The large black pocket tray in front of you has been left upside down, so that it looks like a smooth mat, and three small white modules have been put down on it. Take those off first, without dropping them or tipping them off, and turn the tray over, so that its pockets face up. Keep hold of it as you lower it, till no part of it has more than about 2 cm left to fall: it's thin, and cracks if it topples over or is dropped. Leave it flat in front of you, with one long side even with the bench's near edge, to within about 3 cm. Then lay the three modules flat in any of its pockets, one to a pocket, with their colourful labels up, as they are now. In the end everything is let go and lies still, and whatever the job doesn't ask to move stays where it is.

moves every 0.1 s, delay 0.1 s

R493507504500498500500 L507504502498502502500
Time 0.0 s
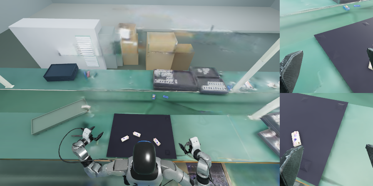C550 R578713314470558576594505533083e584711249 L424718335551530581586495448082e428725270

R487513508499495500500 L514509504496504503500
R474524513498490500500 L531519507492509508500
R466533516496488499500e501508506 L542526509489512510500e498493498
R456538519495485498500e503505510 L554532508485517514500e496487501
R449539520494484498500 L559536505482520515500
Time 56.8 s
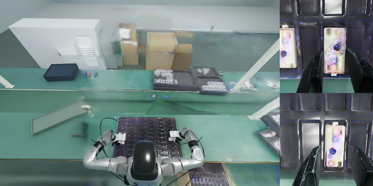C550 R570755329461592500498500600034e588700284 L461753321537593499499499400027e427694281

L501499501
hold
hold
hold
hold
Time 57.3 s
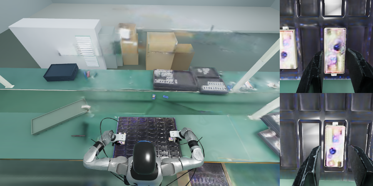C550 R570755329461592500498500600034e588699284 L461753321537593499498499400027e427694281

R504487498500499496500 L501502501
R508473497500499491500 L501505501500499500490
R511464495500500488500 L500507500
R511463494500500488500 L499507500
R510469493500501489500 L499506499
R508474495500501491500 L500504499
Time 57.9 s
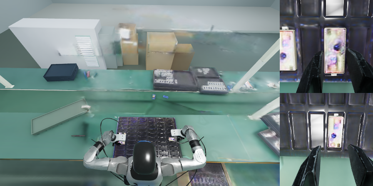C550 R574742327476597500498500600034e587693282 L462754321538593499499500400027e427695281

R505485497500501495500 L500503499
R503493499 L500503499
R502498499 L499502499
R502498499 L499502499
R502498499
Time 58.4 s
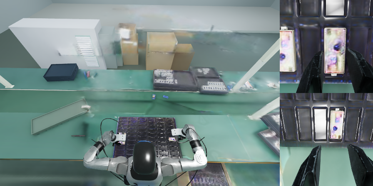C550 R575738326480598500498500600034e587690280 L462755321538593499499500400027e427695282

R501499500
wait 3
L500502500
L500504501
L500505501
L500505501
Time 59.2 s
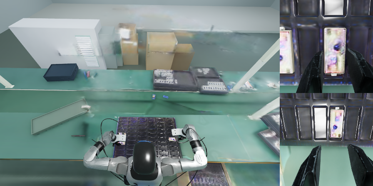C550 R575738326480598500499500600034e587690280 L462756321538593499499499400027e427696282

L499504501
L499503501
L499502501
L499502501
L499502501500500501514
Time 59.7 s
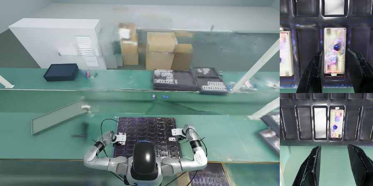C550 R575738326480598500499500600034e587690280 L462757321538593499498499400027e427696282

L499502501500500500508
L499503501
L498503501
L498502500
L498502500
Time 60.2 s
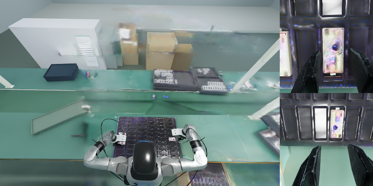C550 R575738326480598500499500600034e587690280 L462757321538592498497499400034e427696283

L498502500
L498502500
L498502500
L498502500
L498502500
L498502500
L498502500
L498502500
L498502500
L496492500499500505500
L493481500497501509500
L491467499498502512500
L490460499499501513500
L488463494501499512500
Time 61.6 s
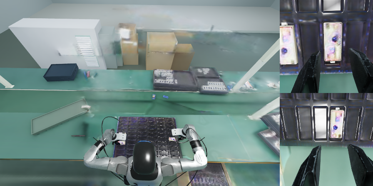C550 R575738326480598500499500600034e587690280 L460750321528596496497497400034e427695283

L487468491504497510500
L492481492503498505500
L499491496
L503498500
L502498500
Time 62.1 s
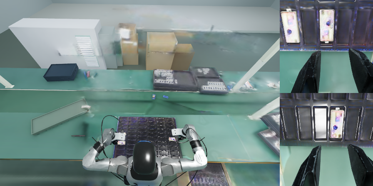C550 R575738326480598500499500600034e587690280 L456741319518598499499499400034e428691279

L501498500
L501498500
L501498500
hold
hold
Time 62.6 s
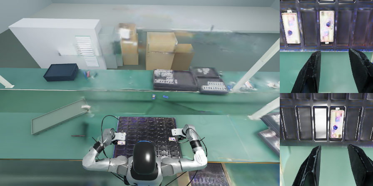C550 R575738326480598500499500600034e587690280 L456740319518598500499500400034e428691279

hold
hold
hold
hold
hold
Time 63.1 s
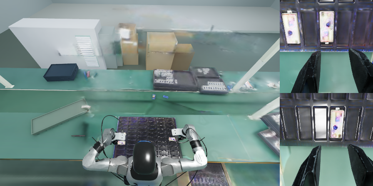C550 R575738326480598500499500600034e587690280 L456740319518598500499500400034e428691278

hold
hold
hold
hold
hold
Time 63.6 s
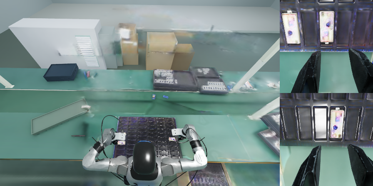C550 R575738326480598500499500600034e587690280 L456740319518598500499500400034e428691278

hold
hold
hold
hold
hold
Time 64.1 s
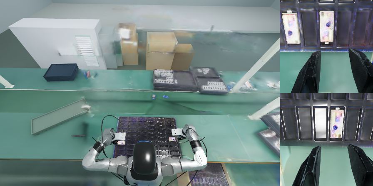C550 R575738326480598500499500600034e587690280 L456740319518598500499500400034e428691278

done
